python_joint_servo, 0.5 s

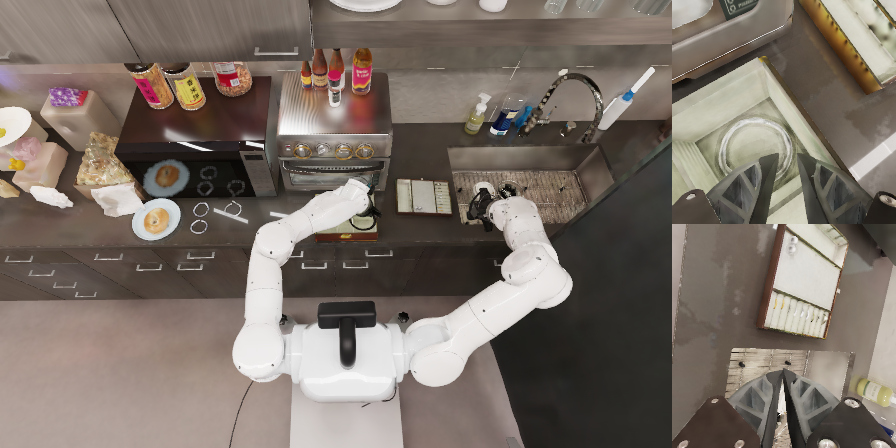R joints 57 -46 -104 -83 37 -24 13, 519 -464 133, 58 12 -81, 79 17 59, 0. L joints 2 -87 15 -56 -125 48 26, 561 -102 38, 30 -28 -91, -56 -83 7, 15. Camera -128 20 1253, 47 0 -88, -1 -100 -1
right.servo_j([0.997, -0.796, -1.807, -1.444, 0.654, -0.418, 0.235])
right.gripper.move(0.000)
left.servo_j([0.033, -1.524, 0.263, -0.969, -2.187, 0.831, 0.453])
left.gripper.move(0.015)

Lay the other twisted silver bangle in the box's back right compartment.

left.servo_j([-0.115, -1.273, 0.262, -1.294, -2.398, 0.798, 0.649])
left.gripper.move(0.021)
